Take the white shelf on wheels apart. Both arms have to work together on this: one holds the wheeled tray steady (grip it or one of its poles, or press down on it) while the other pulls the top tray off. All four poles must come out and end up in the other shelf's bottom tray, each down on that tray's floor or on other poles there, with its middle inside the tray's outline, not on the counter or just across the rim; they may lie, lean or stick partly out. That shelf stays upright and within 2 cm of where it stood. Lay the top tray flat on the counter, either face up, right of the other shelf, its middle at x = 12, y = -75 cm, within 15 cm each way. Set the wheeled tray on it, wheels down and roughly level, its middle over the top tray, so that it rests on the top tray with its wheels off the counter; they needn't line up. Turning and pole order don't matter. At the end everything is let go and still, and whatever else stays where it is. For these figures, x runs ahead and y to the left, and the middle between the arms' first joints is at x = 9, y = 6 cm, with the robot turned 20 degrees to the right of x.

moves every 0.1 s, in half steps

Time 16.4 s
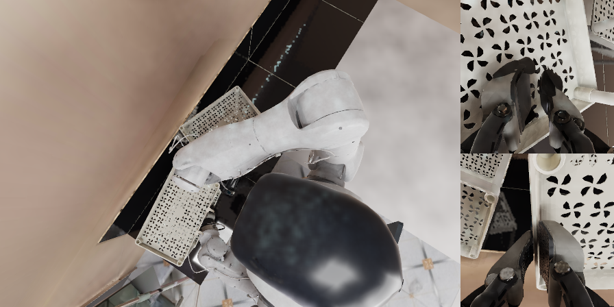C580 R472706270495600503458501409004e540600287 L469781249481563575553442562004e547726160

R500496528500504500496e506498506
R503494557501508498496e513496510
R507490586501510498496e520494514
R515484612501514498496e529492521
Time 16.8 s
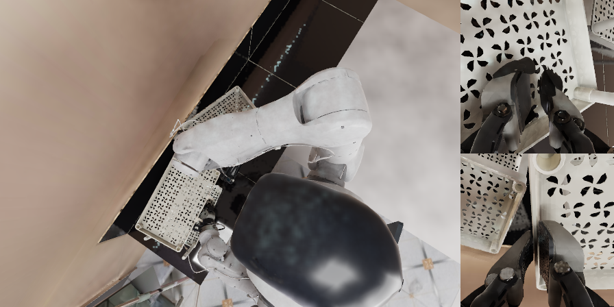C580 R473705283497600506454504411004e543599288 L469781249481563575553442562004e547726160

R529482631501516498496e535490524
R547480641500518496496e541490525
R570480649499522493496e544492527
R590482649497522489496e548492529
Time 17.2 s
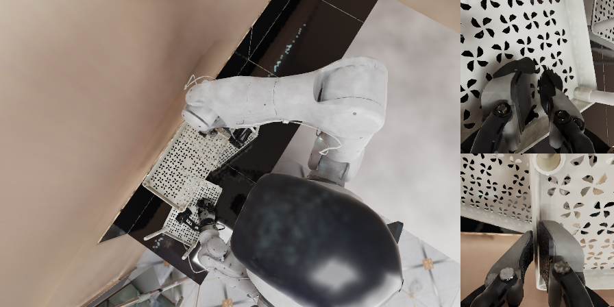C580 R485701312503600507444507417004e551597292 L469781249481563575553442562004e547726160

R614484644493524487496e551494528
R633488630492524486496e553496528
R653492611488524484496e556498527
R662496587485522482496e554500526
